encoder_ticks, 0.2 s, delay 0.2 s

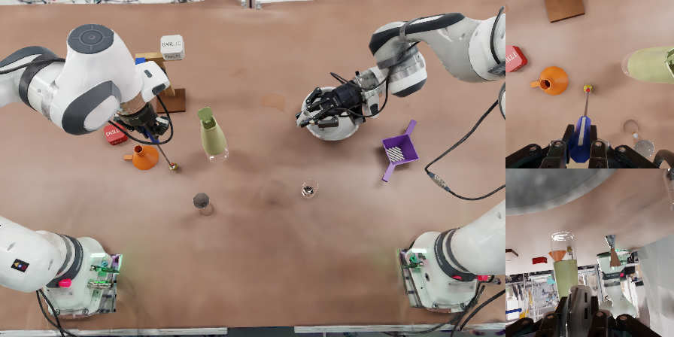R joints 11 21 8 -130 79 105 36, 378 -137 177, -35 90 -27, -94 -33 11, 26. L joints -25 -28 -18 -147 -8 120 -27, 288 267 278, 0 2 -100, -16 -99 -2, 18. Camera -82 9 1055, 33 0 -94, -1 -100 -1
2177,2291,2134,573,2943,3245,2458,26,1761,1732,1849,372,1954,3419,1740,18

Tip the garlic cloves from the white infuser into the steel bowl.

2239,2250,2165,555,2912,3316,2521,0,1761,1734,1848,378,1955,3415,1740,0
